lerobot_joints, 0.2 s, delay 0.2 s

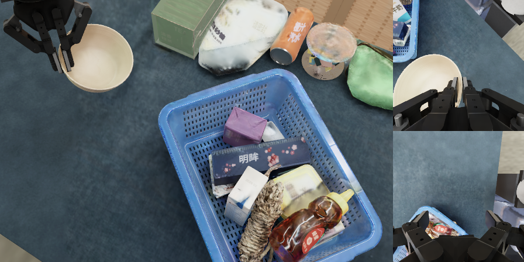R joints 1 -40 -1 -153 -1 113 44, 335 -252 315, 0 -1 -100, -100 -3 0, 85. L joints 7 3 12 -126 -11 105 108, 420 357 218, -31 -29 -91, -77 63 7, 7. Camera 175 -29 782, 39 23 -89, 51 -86 0
{"right_j1.pos": 0.9, "right_j2.pos": -39.7, "right_j3.pos": -0.8, "right_j4.pos": -152.8, "right_j5.pos": -1.1, "right_j6.pos": 113.1, "right_j7.pos": 44.0, "right_grip.pos": 100, "left_j1.pos": 7.1, "left_j2.pos": 3.2, "left_j3.pos": 12.4, "left_j4.pos": -125.7, "left_j5.pos": -10.6, "left_j6.pos": 105.3, "left_j7.pos": 108.0, "left_grip.pos": 8}

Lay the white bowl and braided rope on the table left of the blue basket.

{"right_j1.pos": 0.9, "right_j2.pos": -39.7, "right_j3.pos": -0.8, "right_j4.pos": -152.8, "right_j5.pos": -1.1, "right_j6.pos": 113.1, "right_j7.pos": 44.0, "right_grip.pos": 100, "left_j1.pos": 15.1, "left_j2.pos": 16.8, "left_j3.pos": 15.1, "left_j4.pos": -125.7, "left_j5.pos": -28.9, "left_j6.pos": 108.1, "left_j7.pos": 131.1, "left_grip.pos": 0}
